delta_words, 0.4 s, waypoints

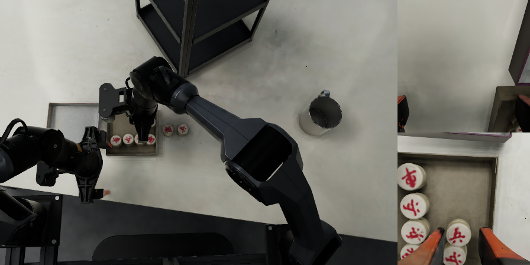R -68 818 272, -17 98 -2, -5 1 100, 35. L -142 829 145, 31 95 3, -2 -2 100, 100. Camera 858, 9 96 28, 100 -9 0

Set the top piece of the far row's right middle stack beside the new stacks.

R right 1 down 13 near 4 tipright 1 open 1 L left 1 down 2 near 2 tipnear 1 tipleft 1
